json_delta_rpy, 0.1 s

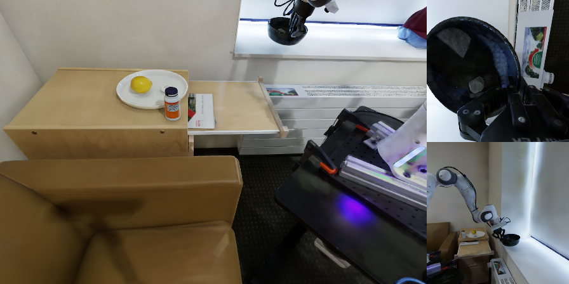R 566 -311 183, 25 -22 -94, -72 61 -33, 10. Camera 102 619 503, 48 -51 -71, -68 -73 6

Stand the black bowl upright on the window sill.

{"arm": {"position": {"x": 2.4, "y": -6.6, "z": -0.5}, "grip": 0.00}}
